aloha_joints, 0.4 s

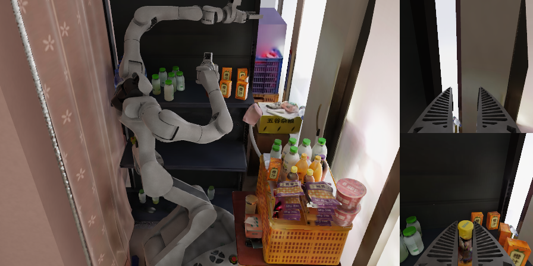R joints -22 -1 -56 -105 77 -50 -37, 506 380 821, 51 82 -27, 85 -52 1, 29. L joints -77 45 154 -92 -137 7 29, 782 381 1086, 97 17 -16, 17 -98 0, 58. Camera -281 -1383 1661, 31 77 -56, 93 -37 0
[-1.345, 0.781, 2.691, -1.600, -2.388, 0.121, 0.514, 0.49, -0.390, -0.012, -0.983, -1.829, 1.346, -0.868, -0.648, 0.24]

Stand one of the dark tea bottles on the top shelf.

[-1.345, 0.781, 2.691, -1.600, -2.388, 0.121, 0.514, 0.49, -0.318, 0.177, -1.093, -1.508, 1.207, -0.712, -0.495, 0.00]
